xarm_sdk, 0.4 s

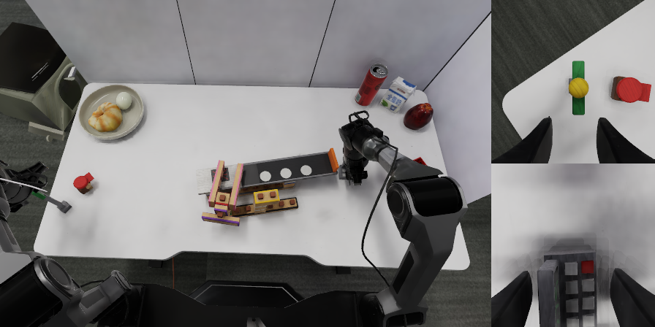R 373 -299 34, 1 -29 -96, -100 0 -1, 54. L 211 520 192, 19 28 -94, 83 -56 0, 30. Camera 2 0 859, 42 3 -91, 4 -100 -1
right.set_servo_cartesian([372.6, -299.3, 34.4, -179.5, -16.8, -90.0])
right.set_gripper_position(464)
left.set_servo_cartesian([211.3, 519.9, 191.8, -180.0, -20.0, 56.0])
left.set_gripper_position(256)

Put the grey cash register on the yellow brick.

right.set_servo_cartesian([373.0, -301.4, 20.7, -179.3, -16.5, -90.3])
right.set_gripper_position(471)
left.set_servo_cartesian([211.3, 519.9, 191.8, -180.0, -20.0, 55.9])
left.set_gripper_position(251)
